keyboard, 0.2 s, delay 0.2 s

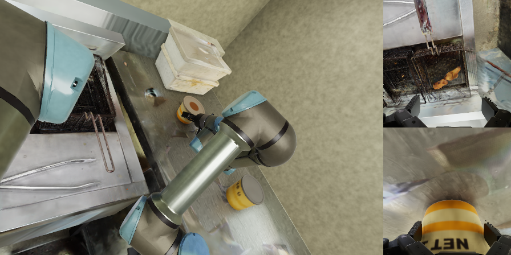R 524 724 912, -7 71 71, -100 0 -10, 88. L -223 358 380, -15 88 45, -95 0 -32, 88. Camera 776, 43 58 68, 80 -60 0

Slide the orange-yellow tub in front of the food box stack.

R> a2 w33
